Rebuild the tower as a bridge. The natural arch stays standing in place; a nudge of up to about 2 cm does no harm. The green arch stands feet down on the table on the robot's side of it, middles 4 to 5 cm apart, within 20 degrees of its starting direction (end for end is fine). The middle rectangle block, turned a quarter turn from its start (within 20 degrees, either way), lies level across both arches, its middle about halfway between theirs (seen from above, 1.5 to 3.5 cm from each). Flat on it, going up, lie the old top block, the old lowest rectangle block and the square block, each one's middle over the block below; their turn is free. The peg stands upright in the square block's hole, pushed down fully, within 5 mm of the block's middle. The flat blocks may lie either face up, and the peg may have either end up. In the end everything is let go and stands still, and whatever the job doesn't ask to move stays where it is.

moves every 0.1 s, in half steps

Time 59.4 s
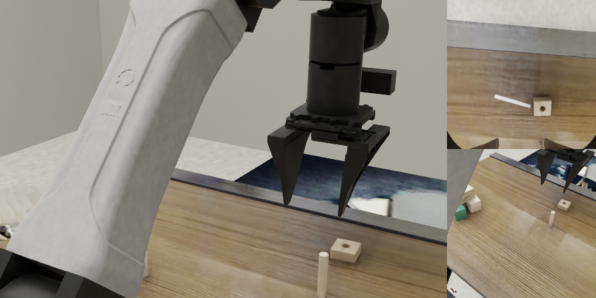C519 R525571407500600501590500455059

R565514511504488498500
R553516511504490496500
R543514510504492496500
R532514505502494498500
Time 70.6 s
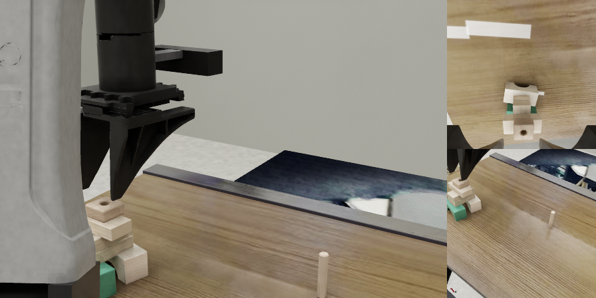C519 R469560395501600496580497440046

R534444499510498499500
R551454493510498499500
R574474487508498499493
R586488482508498499493
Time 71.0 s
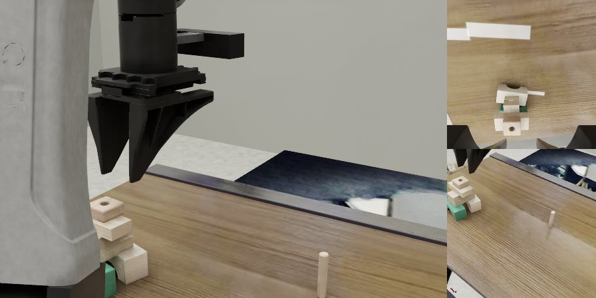C519 R476557394501600496579497439039

R579496478506496499500
R579504474504494500500
R581512472502492500500
R581514474500492500500
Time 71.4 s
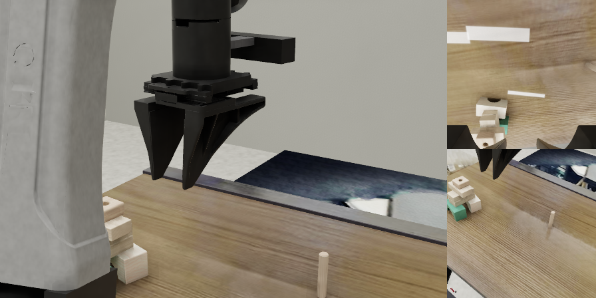C519 R489558393500600498578499438039

R583510478502492498500
R586508484504492498500
R587508491504492498500
R590510489502492498500
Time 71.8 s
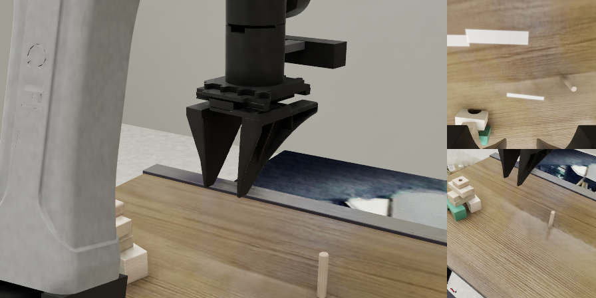C519 R502559391501600500578499438039

R592510489504492498500
R586510488504494498500
R584514486502494498500
R577516490502492498500
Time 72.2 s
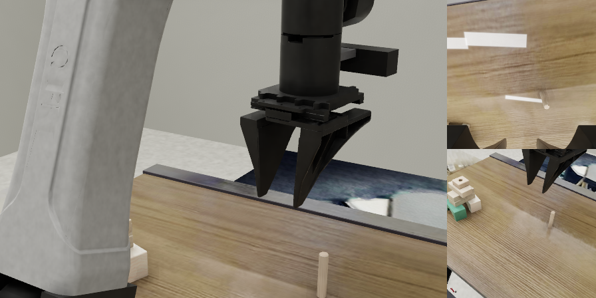C519 R515561389501600501578500438039

R569514489502492498500
R549510491502494498500
R533514487500494500500
R523520486
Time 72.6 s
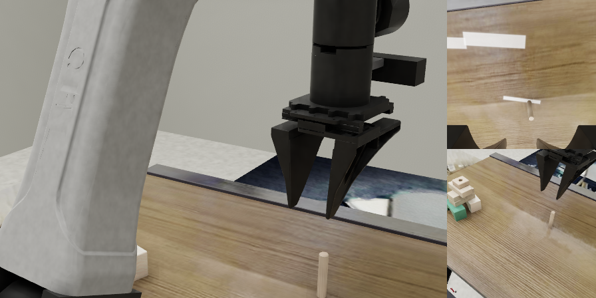C519 R521563389501600501580500440039

R520526484498496502500
R516526479496498504500
R508530477493498505500
R504532478495500506500
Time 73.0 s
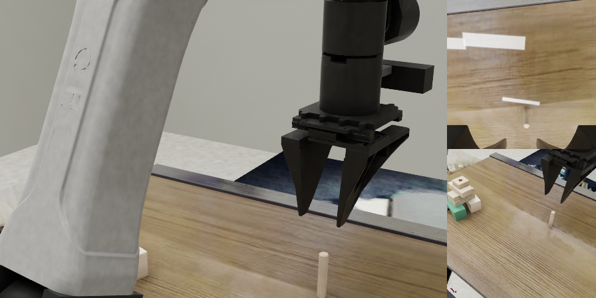C519 R523566389501600502580500440039

R500532480496500504500
R500532480496500504500
R500528480496500504500
R498522480495500506500
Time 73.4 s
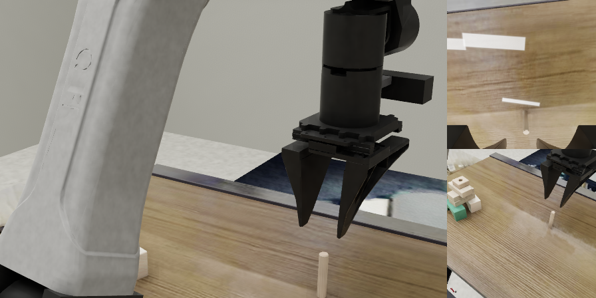C519 R523568388502600502580500440039

R498518480495500506500
R500516482496500504500
R500516482496500504500
R500516480496500504500
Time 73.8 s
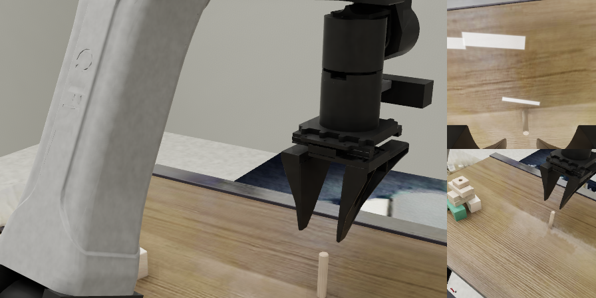C519 R523569388501600501580500440039

R500512484
R501506492
hold
hold
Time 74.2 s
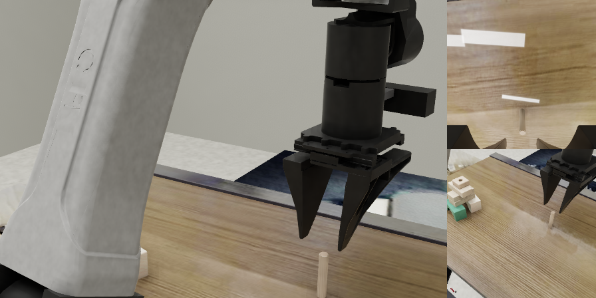C519 R523570386500600500580500440039

hold
R500512498
R500522498
R498530498
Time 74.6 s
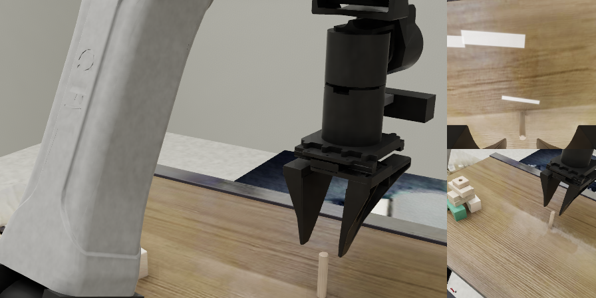C519 R524573386500600500580500440039

R498530498
R498524498
R498520498
R500510498
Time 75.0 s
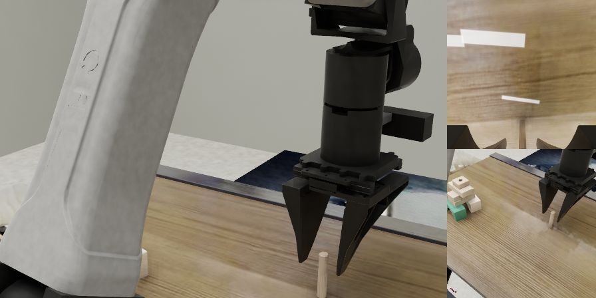C519 R523577386500600500580500440039

R500504500
hold
hold
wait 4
R500498500500500500462
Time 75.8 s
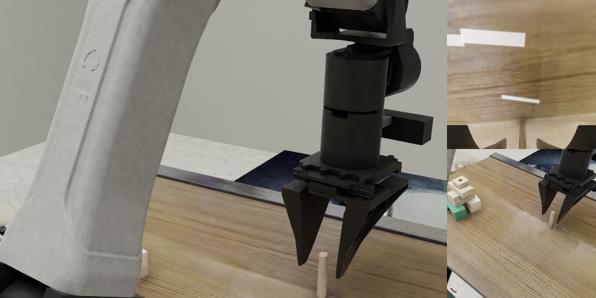C519 R523577386500600500580500440031

R502498500500500500462
R502498500500500500478
R502498500500500500495
R500498502500498500495
R500498502500498500495
R505470507504500498495
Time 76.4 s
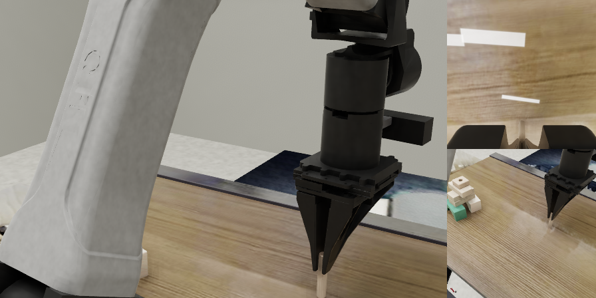C519 R523577386499600499580500440006

R509440513506500497495
R496428520509500495495
R482426524511500493495
R450436515507500495495
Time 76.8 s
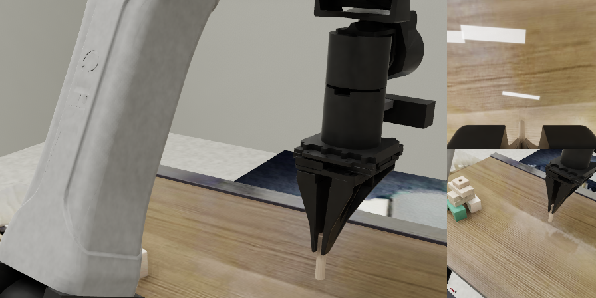C519 R522571385498600497580500440006

R428438515507500495495
R420444514507502495495
R415450510504504496495
R413454507504506496495
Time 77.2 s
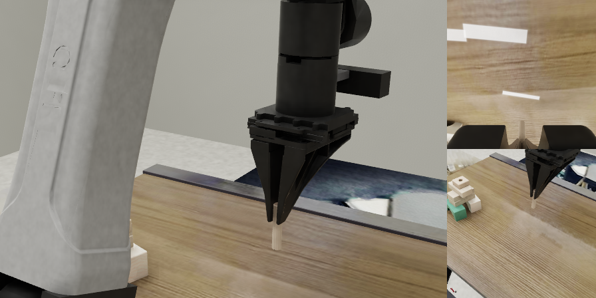C519 R511565388499600498582500442006

R419458508504506496495
R410444519509506495495
R401432528513506495495
R399432528513506495495
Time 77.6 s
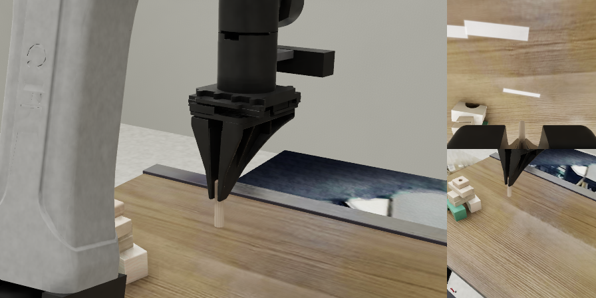C519 R496559390499600497582499443006

R407434529515508495495
R421440524515510495495
R421444522512510497495
R424444521512508497495
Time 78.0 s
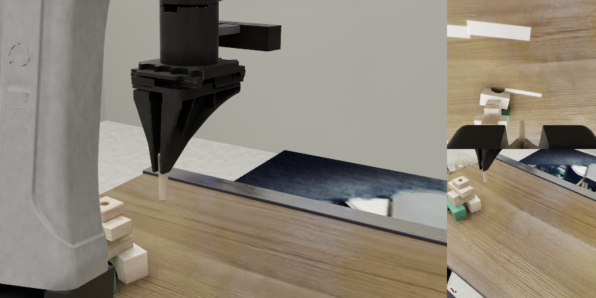C519 R483554392500600497582499443006

R428448521514508497495
R450456515514508497495
R457466512510508499495
R461472510508506499495
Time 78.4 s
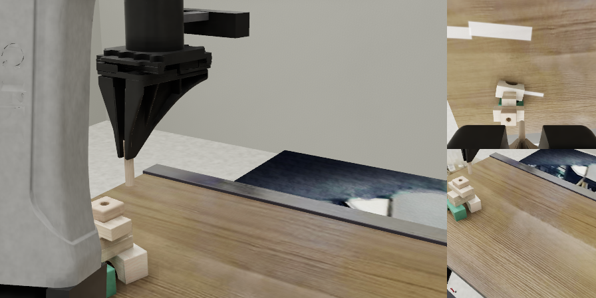C519 R475551394500600498581499441006

R459476512508504499495
R467480511508504499495
R477490506506504499495
R483496504506504499495
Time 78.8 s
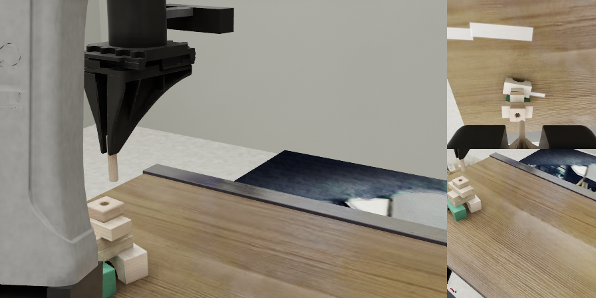C519 R472551395500600499581499441006

R486500501
R486506499
R487512493500500500495
R487512491
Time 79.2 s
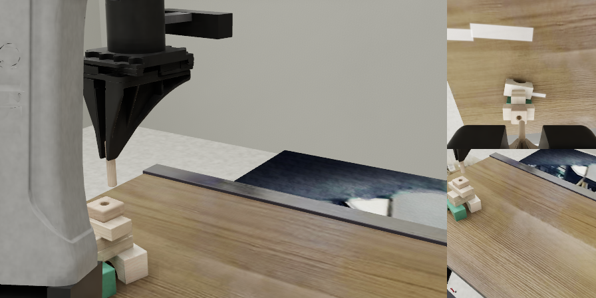C519 R471552395500600499580499440006

R487506493
R486502495
R488498495
R488498497
R488498497
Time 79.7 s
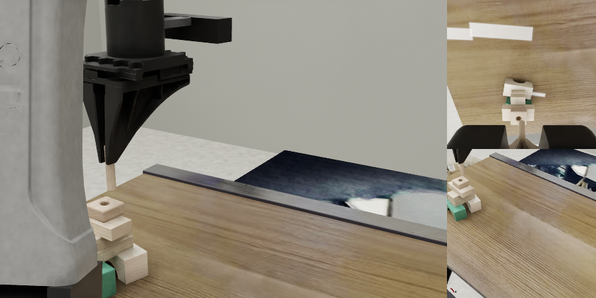C519 R471553395500600498580499440006

R488498497
R490496497
R494494497
R498492500
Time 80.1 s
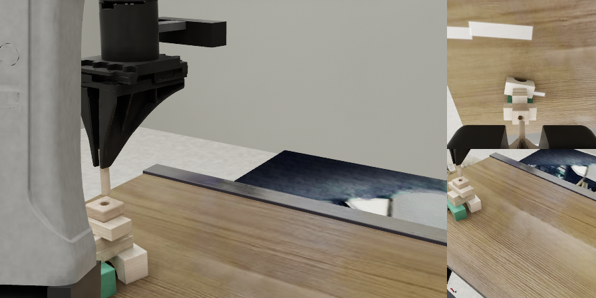C519 R470554394500600498580498440006

R500492500
R500492500
R500494500
hold
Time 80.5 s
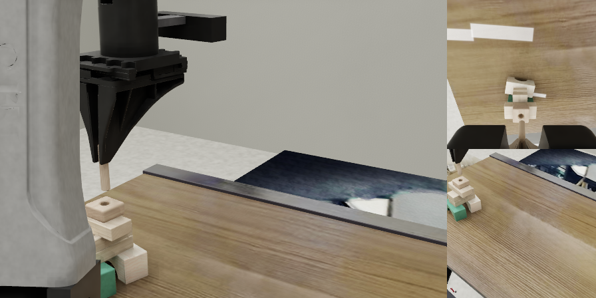C519 R470553394500600499580499440006

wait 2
R500504500500502500495
R498508500500504500495
R498512500500506500495
R498512498498508500495
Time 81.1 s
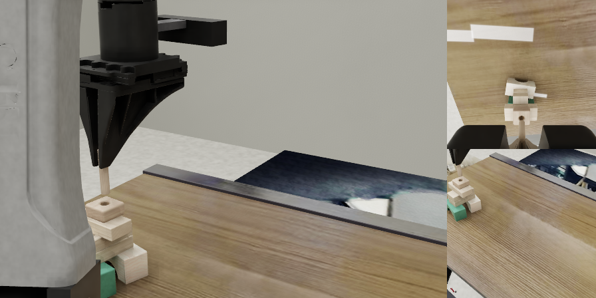C519 R469554394500600499579499439006

R498510498498508500495
R498508500498508500495
R498506500
R500504500
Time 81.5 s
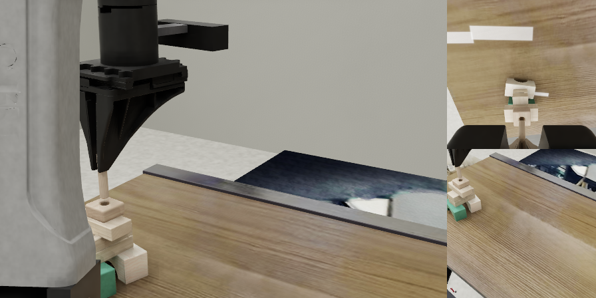C519 R469555394501600499577499436006

R500504500
R500504500
R500504500
R500504500
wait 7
R502506498500498500495
R502508498
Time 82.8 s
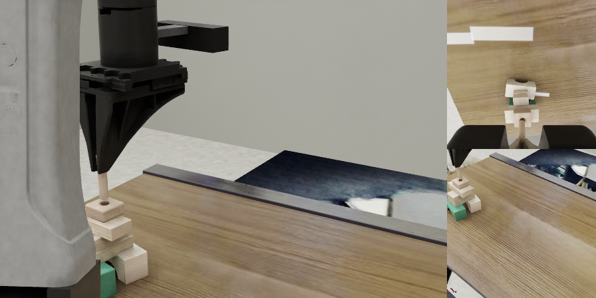C519 R469556395501600499577499436006

R502508496498496500495
R502504496
hold
hold
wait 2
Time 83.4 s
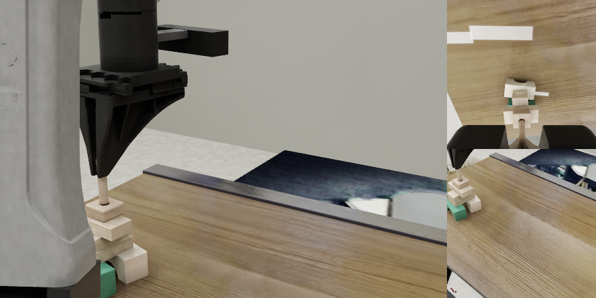C519 R469556394501600499577499436006

R502502500500494500495
R502504500500494500495
R502506500
R502508500
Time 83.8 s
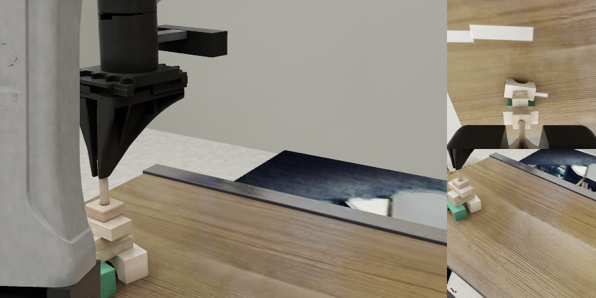C519 R469557394500600499578499438006

R500512500
R500514500
R500518498
R500520498
